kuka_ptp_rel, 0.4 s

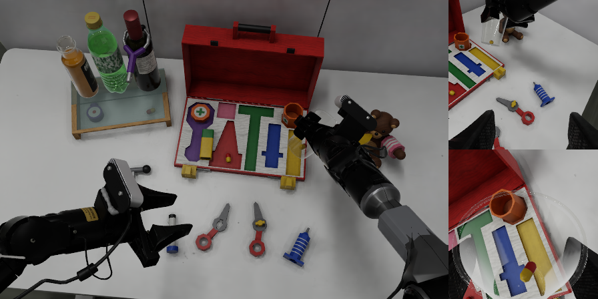R joints 21 101 -64 -30 20 76, 441 -171 145, 68 10 -73, -34 -83 -44, 67. L joints -34 55 -42 -50 35 49, 197 72 288, 37 -77 -52, -81 -54 22, 54. Camera 4 -22 954, 42 4 -91, 10 -99 0

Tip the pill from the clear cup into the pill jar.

R: PTP_REL {A1 5.37, A2 16.94, A3 -26.74, A4 3.23, A5 13.88, A6 11.12}
R: GRIP(63.9)
L: GRIP(54.4)
